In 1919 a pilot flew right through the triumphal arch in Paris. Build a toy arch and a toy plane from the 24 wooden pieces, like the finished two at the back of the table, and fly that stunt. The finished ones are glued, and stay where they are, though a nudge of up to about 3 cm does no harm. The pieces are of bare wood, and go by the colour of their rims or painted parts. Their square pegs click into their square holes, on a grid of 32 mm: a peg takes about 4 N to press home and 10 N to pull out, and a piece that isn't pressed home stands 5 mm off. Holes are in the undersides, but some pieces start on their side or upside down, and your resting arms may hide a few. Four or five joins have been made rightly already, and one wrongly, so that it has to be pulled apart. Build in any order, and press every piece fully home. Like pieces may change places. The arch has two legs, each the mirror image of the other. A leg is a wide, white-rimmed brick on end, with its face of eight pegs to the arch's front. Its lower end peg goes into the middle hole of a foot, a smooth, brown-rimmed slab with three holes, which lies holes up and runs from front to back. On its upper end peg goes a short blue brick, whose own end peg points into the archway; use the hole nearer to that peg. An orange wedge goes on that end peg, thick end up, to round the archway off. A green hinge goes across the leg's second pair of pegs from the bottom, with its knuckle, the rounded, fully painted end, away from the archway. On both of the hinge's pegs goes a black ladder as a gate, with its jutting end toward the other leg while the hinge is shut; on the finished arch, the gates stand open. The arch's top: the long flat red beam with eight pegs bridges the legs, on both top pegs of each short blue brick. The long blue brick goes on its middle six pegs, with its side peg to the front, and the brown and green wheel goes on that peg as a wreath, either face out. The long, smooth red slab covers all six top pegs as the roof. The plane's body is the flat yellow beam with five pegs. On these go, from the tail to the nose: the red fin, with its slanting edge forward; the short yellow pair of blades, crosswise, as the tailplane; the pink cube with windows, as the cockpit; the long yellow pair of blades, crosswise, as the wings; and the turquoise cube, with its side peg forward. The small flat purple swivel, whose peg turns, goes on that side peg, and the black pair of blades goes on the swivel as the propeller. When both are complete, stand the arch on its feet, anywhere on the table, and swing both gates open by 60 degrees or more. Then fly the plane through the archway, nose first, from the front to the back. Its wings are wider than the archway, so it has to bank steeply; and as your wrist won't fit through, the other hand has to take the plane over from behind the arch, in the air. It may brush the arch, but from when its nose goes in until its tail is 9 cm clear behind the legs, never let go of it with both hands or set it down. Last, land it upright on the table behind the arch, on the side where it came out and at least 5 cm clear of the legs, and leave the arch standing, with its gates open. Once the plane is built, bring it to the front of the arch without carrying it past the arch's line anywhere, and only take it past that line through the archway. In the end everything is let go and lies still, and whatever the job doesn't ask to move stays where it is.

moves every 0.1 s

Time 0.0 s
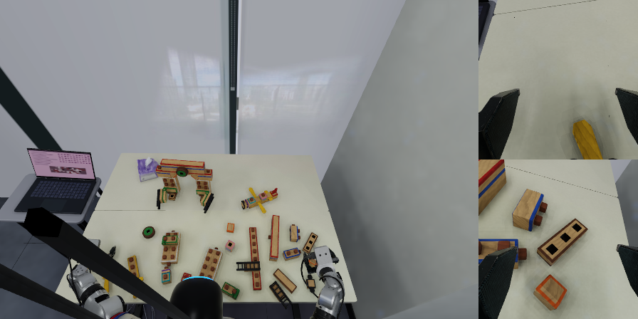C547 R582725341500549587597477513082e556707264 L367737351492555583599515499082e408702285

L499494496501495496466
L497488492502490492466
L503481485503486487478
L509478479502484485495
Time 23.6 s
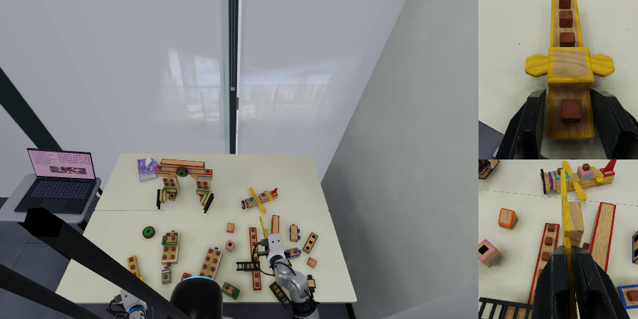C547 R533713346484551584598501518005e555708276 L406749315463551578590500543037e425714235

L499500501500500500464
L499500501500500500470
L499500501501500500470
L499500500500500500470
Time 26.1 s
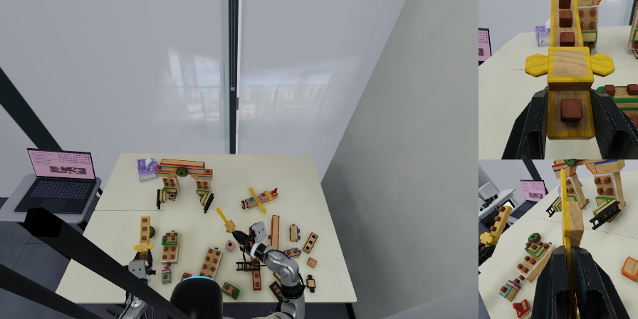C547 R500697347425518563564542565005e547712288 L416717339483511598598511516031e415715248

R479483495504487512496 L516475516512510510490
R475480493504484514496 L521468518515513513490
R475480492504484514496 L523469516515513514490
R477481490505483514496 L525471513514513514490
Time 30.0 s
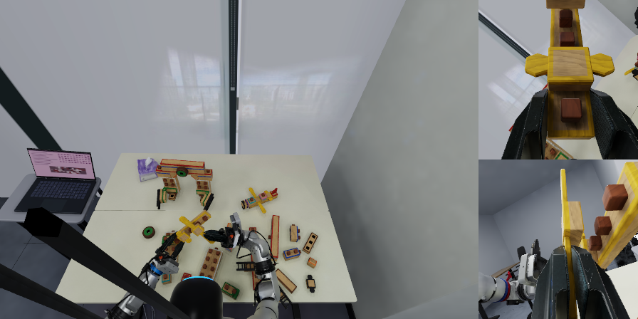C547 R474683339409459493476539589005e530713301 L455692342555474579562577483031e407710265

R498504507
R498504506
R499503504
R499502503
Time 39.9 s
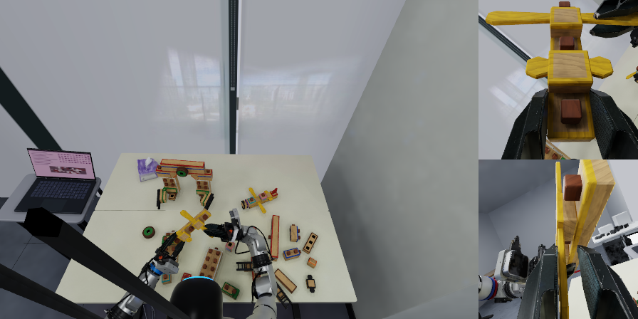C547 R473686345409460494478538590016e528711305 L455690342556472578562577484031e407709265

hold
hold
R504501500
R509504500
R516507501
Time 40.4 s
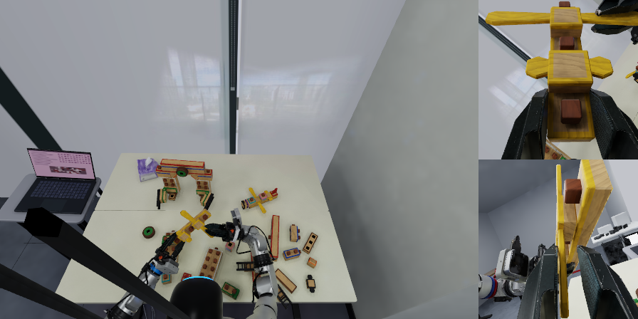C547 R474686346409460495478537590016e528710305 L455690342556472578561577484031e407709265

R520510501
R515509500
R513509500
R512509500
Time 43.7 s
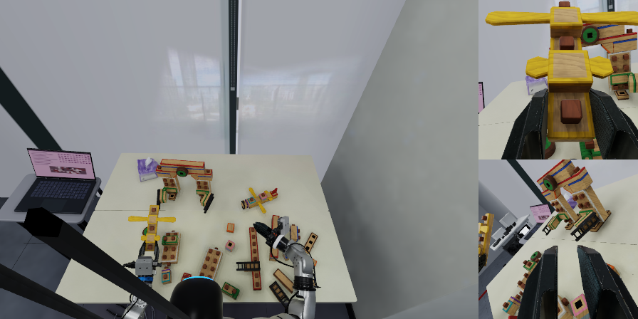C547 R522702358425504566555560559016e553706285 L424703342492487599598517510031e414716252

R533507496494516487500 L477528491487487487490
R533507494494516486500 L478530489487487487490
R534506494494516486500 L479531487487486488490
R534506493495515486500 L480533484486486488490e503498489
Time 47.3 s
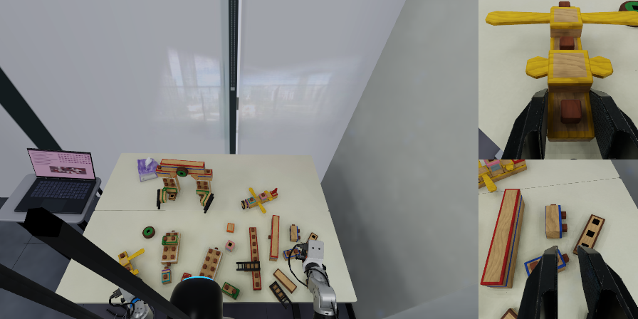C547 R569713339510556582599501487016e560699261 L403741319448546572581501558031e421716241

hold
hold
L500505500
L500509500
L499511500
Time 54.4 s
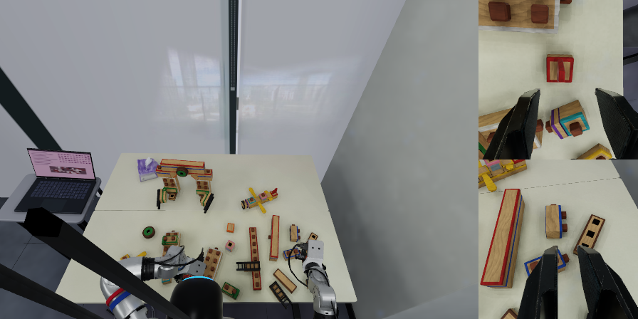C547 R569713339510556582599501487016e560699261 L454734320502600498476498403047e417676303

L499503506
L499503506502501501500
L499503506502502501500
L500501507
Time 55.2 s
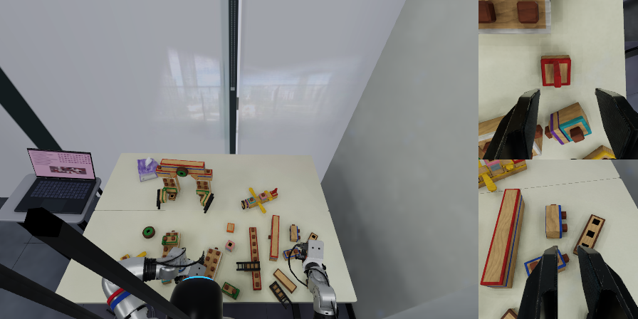C547 R569713339510556582599501487016e560699261 L453738320499600496472496404047e418678304

L501495508503498499500
L501495506
L501496504
L501498502
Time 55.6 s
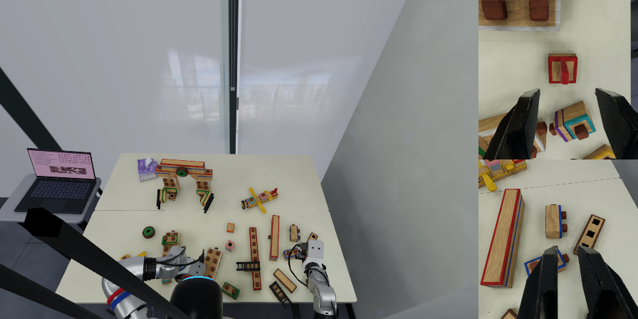C547 R569713339510556582599501487016e560699261 L453737321500600498473498404047e418677304

hold
hold
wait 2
L499511500
L499519501501500501500
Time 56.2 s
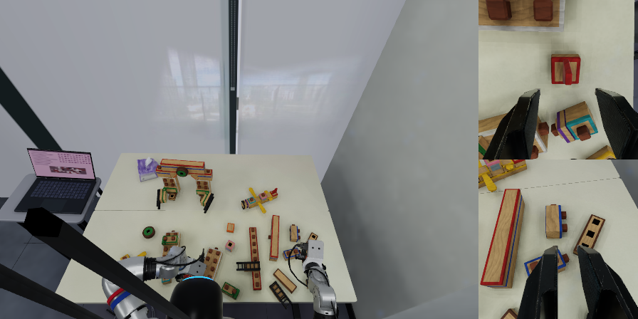C547 R569713339510556582599501487016e560699261 L454737322500600499474499404047e418678304

L499522501
L499519502
L498516501
L499514500
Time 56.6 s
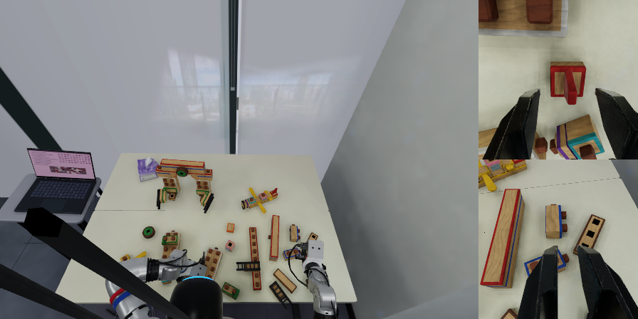C547 R569713339510556582599501487016e560699261 L453744322500600500474499403047e419682305

L500511500
L500509500
L499508500
L499509500
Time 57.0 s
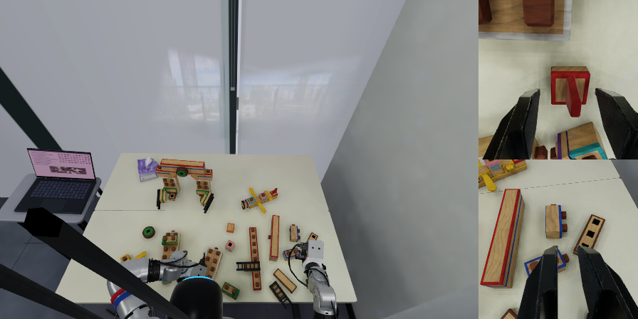C547 R569713339510556582599501487016e560699261 L453747322500600500474500403047e419684305

L500510499
L500509499
L500505499500501500460
L499503499500501500460
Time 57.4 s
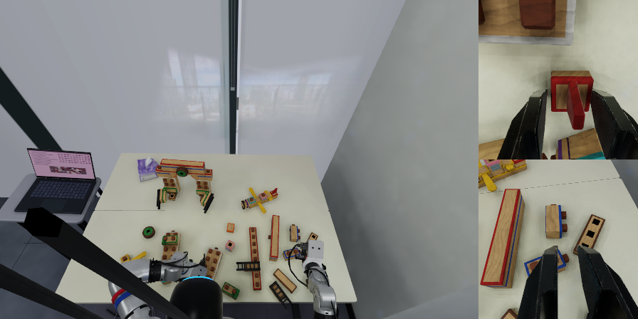C547 R569713339510556582599501487016e560699261 L453749322500600500474500403033e419685305

L499502499500501500466
L499502499500500500471
L499502499500500500471
L499502499500500500471
L499502499
L499502499
L499502499
L499502499
L499502499
L499502499
L499502499
L499502499
hold
L499502499
L499502499
L499502499
L499502499
L499496499
L499489499
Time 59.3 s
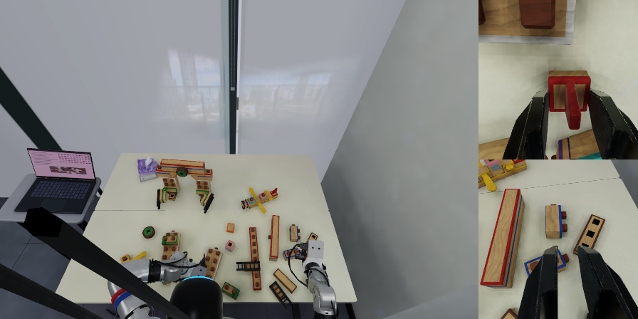C547 R569713339510556582599501487016e560699261 L453749322500600500474500403031e419685305

L500479499
L502471499
L504464502499505493490
L504460505499508487490
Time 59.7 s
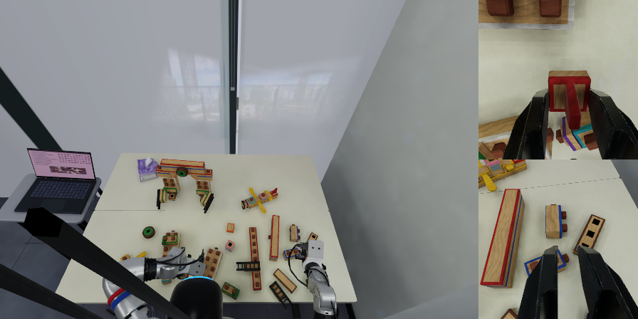C547 R569713339510556582599501487016e560699261 L453741324501600502473502404031e418679304

L500463509502514484490
L497468512504517484490
L484476512507520488490
L474480513510521491490
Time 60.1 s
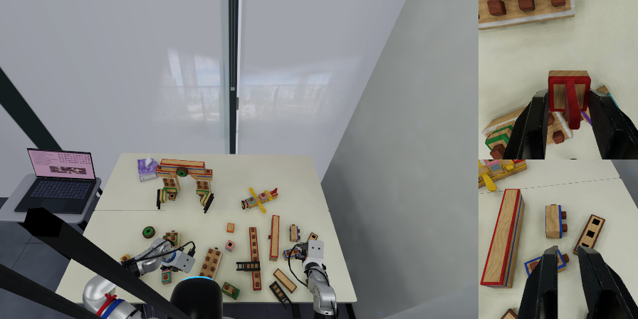C547 R569713339510556582599501487016e560699261 L449729328520598504458513410031e409675293

L480487508508515496490
L478492504506514500490
L471496500506514503490
L464497499506514504490
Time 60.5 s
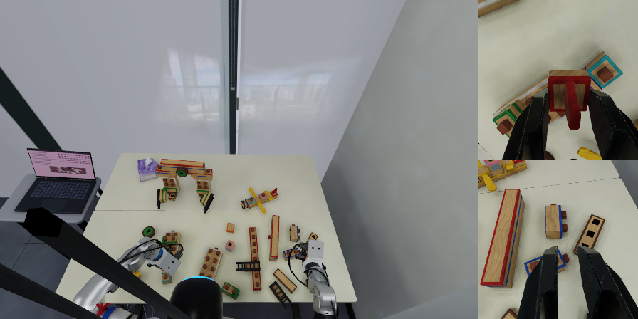C547 R569713339510556582599501487016e560699261 L441727329521597508445518418031e406675287

L464499494505514505490
L464502491503513507490
L461504488502512508490
L474502492501509505490
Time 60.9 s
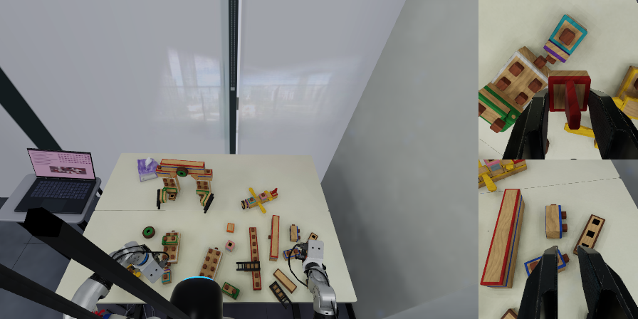C547 R569713339510556582599501487016e560699261 L426729326513599509431516429031e404674280

L475504489499508505490
L473508485497508506490
L468510481497508508490
L476508485497507506490
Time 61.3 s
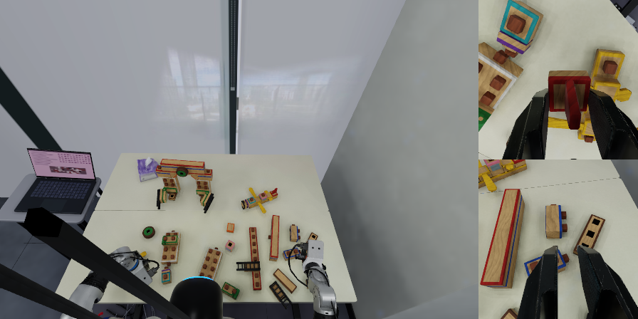C547 R569713339510556582599501487016e560699261 L416731321506600506423508436031e403674277

L482509487497505504490
L487512489497503503490
L488512489497502502490
L490510491498502502490
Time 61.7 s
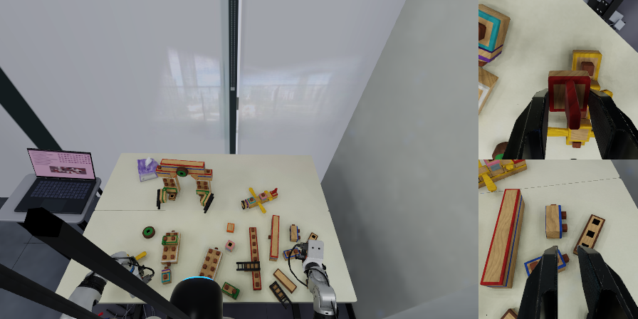C547 R569713339510556582599501487016e560699261 L411735317502600502420503440031e403674276

L491508493498501502490
L492507494
L493506495498500501490
L494506495
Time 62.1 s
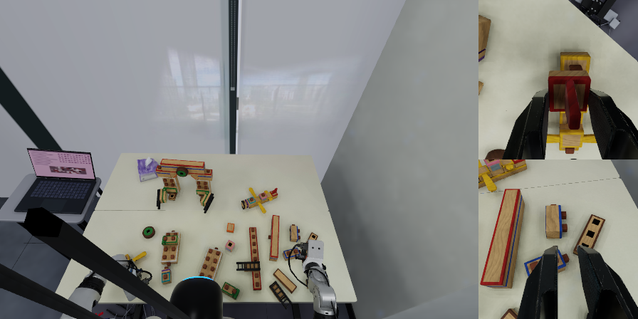C547 R569713339510556582599501487016e560699261 L409738315500600501419501441031e403675276

L494505495498501501490
L496505495
L497504496
L499502497
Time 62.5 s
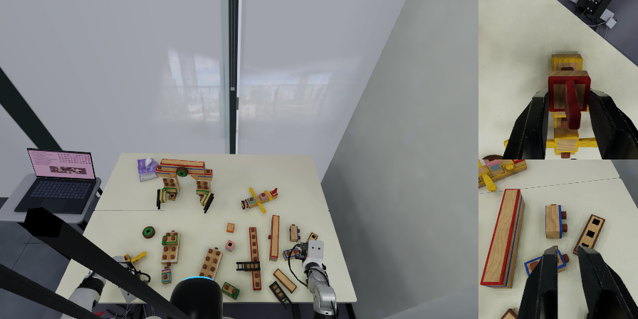C547 R569713339510556582599501487016e560699261 L407739314499600500418499443031e403675276

hold
hold
hold
L500504498
L500507498500498499490
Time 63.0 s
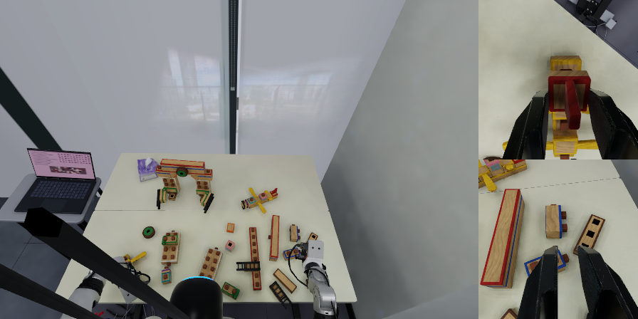C547 R569713339510556582599501487016e560699261 L407739314499600499418499443031e403675276

L499506499
L500505500
L500504500
L500505500
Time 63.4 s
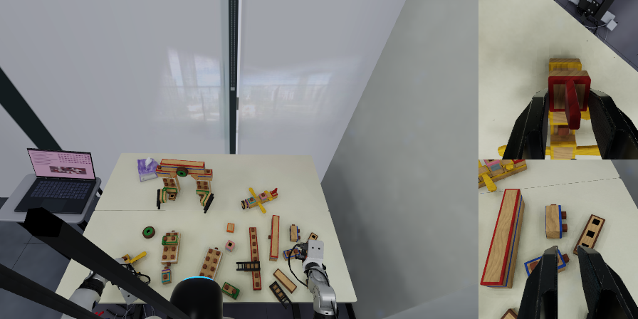C547 R569713339510556582599501487016e560699261 L407741313500600500419500441031e403675276

L501504500
L501503500
L500502500
L501502500
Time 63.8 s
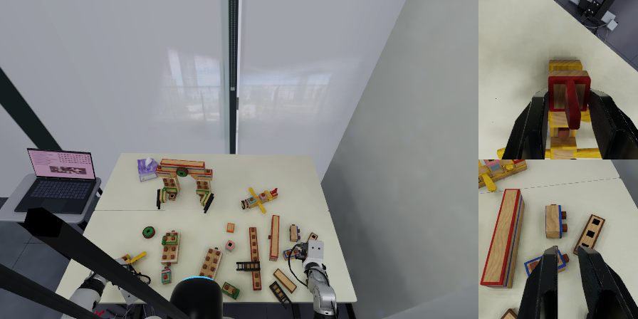C547 R569713339510556582599501487016e560699261 L407742313500600500419500441031e403675276

L501502500
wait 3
L500501500
hold
L500502500
L500502500
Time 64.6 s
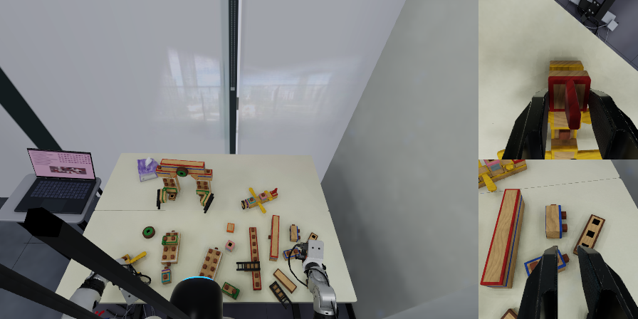C547 R569713339510556582599501487016e560699261 L407742313500600500419500441031e403676276

L500502500
L500503499
L500504499
L500502499
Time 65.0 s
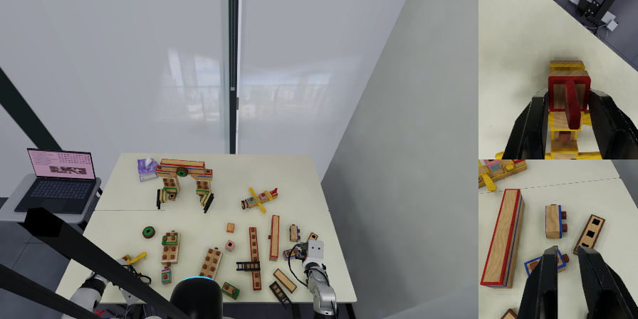C547 R569713339510556582599501487016e560699261 L407744313500600499419500441031e403676276

hold
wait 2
L500503500
L500506499
L500507498500501499490
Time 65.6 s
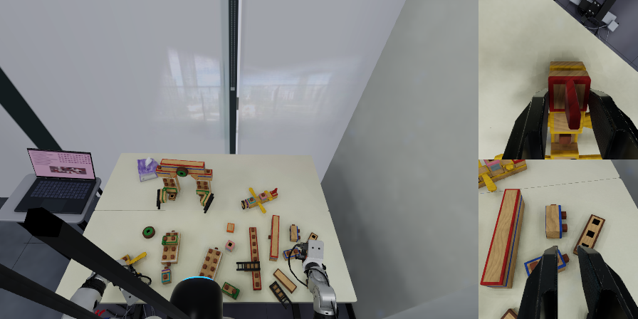C547 R569713339510556582599501487016e560699261 L407744313501600500419500441031e403676276

L501505497
L501504497
L500502498
L501502498
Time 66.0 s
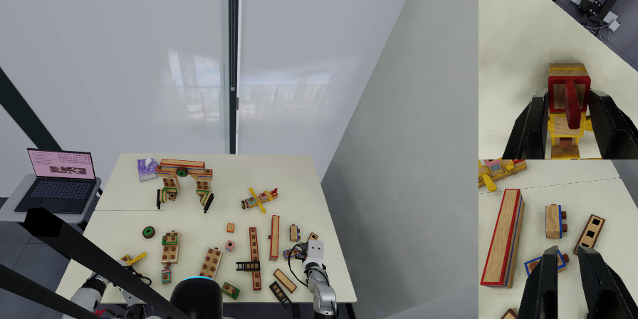C547 R569713339510556582599501487016e560699261 L407745313501600500419501442031e403676277

L501502498
L501502498
L500501498
L500500499
L500498500
L500496500
L500496500
L501497501
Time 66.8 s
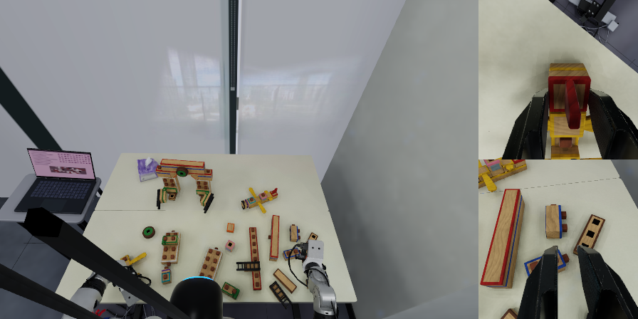C547 R569713339510556582599501487016e560699261 L407745313501600499418500442031e403676277

L501497501
L501497501
L501498501
L501498501
L501498501
L501498501
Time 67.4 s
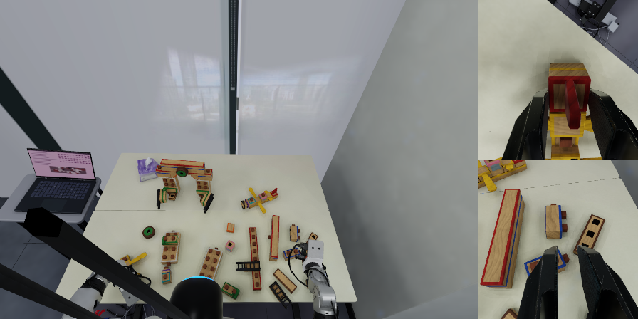C547 R569713339510556582599501487016e560699261 L407745313501600499418500442031e403676277

hold
hold
hold
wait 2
R489506506499495502532 L500501501
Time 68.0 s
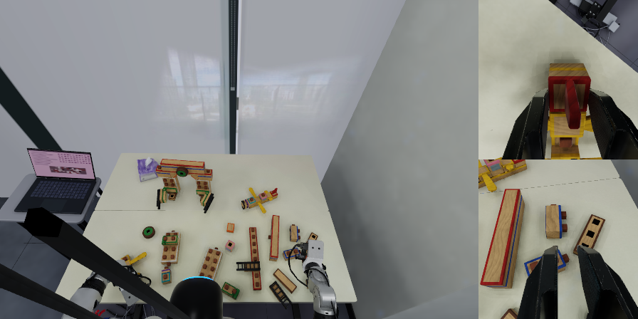C547 R568714339509556582599501488021e560699262 L408744313501600499418501442031e403676276

R477512512497489504532 L500503500
R468518516495484505521 L500503500501500500514
R466521515494483504500 L500502500500500501511
R472519511495487503500 L499502499500501501509
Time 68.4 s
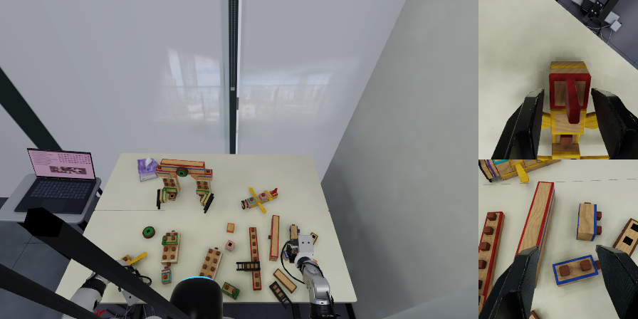C547 R558718344492559580600507505047e560698267 L408745313502600501419502442040e403676276

R471518510495486503500 L498497498
R468517511495485503500 L499492499
R472515509495487502500 L499490498
R470515507494486501500 L501488499
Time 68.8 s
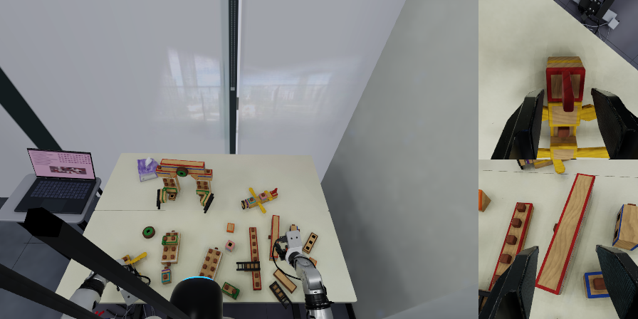C547 R547723348476562575597511521047e560698273 L407742313500600501418500442040e403675276

R466515507494484500500 L501485499
R471512506495486500500 L502487500
R470514504494486500500 L502482500
R466513504494484499500 L501477499
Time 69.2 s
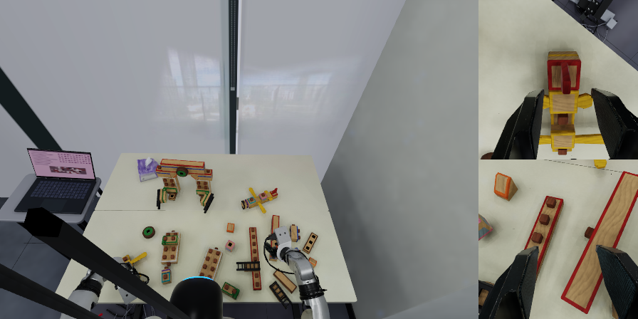C547 R536725351463565566592513538047e559698279 L407737313500600500418500442040e403674274

R471510503495486499500 L501480500
R470512500494485498500 L501486499
R466511501493483497500 L501490499
R472508501495487497500 L501493500
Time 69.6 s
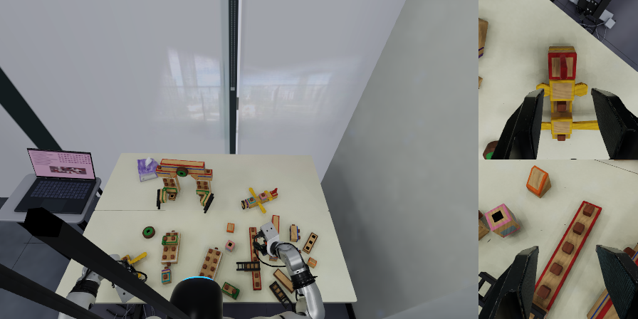C547 R524727353453569555583513554047e556697287 L407732313500600500418500442040e403673273

R473510498494487495500 L501496501
R469508498494484494500
R461505499494480492500
R465508497494481491500
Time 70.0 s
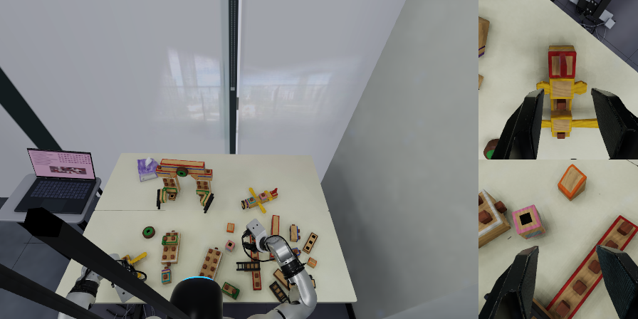C547 R514728353449574544573511567047e553696295 L407731313500600500418500442040e403673273

R478508496495487493500
R482506497496489492500
R483503498497489491500
R480502499498488491500
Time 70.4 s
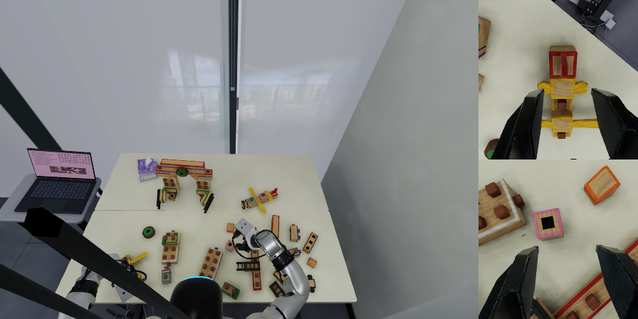C547 R506729353450580532562508578047e548693301 L407731313501600500419501442040e403673273

R488503499499493494500
R491504499499494495500
R491503500500495495500
R489503501500494495500
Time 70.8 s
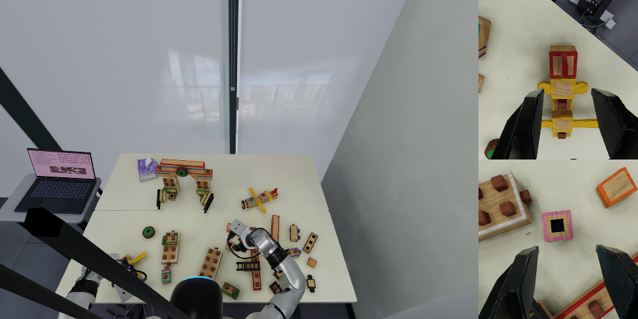C547 R502731352453585526556505583047e545692305 L407731313501600500418501442040e403673273

R490503501500495495500
R491502502500495495500
R490502502501495495500
R492501502501495496500
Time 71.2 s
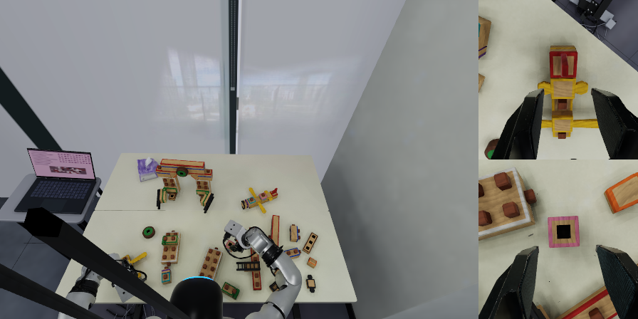C547 R500732352456587523552503585047e543692307 L407731313501600500418501442040e403673273

R494500502501497498500
R497498502
R496497502
R496496502
R496496502
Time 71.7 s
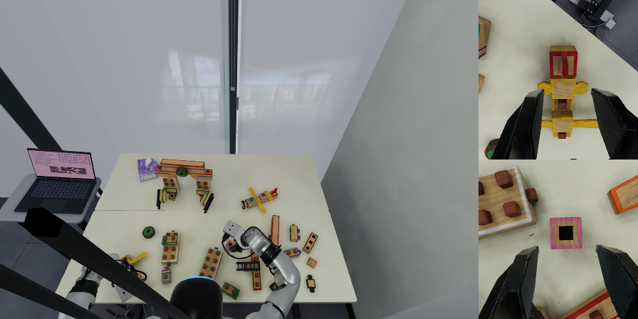C547 R499733352457588522550502586047e542692307 L407731313501600500418501442040e403673273

R497497502
R498498501
R499499501
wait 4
R497509502
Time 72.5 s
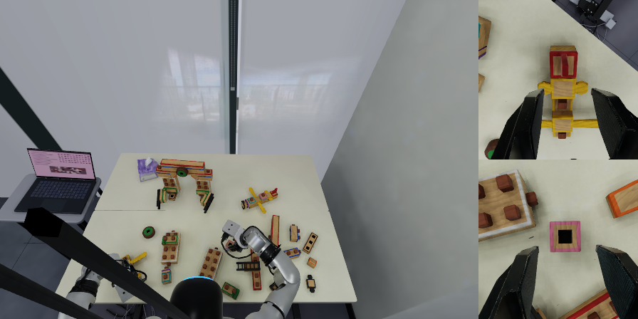C547 R498733352457587523550502587047e541692308 L407731313501600500418501442040e403673273

R495517503
R496521503
R499520503
R500517502
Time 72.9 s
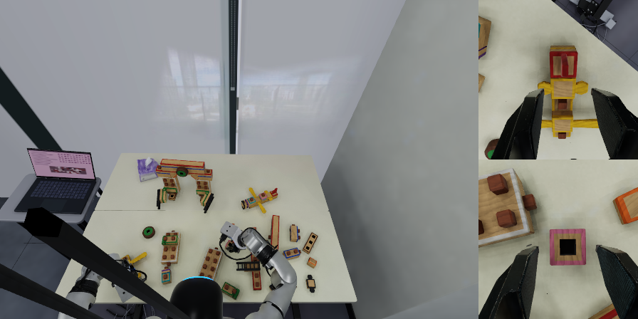C547 R496738353456587523549502587047e539694308 L407731313501600500418501442040e403673273

R499515501
R500514501
R500510500
R501510500
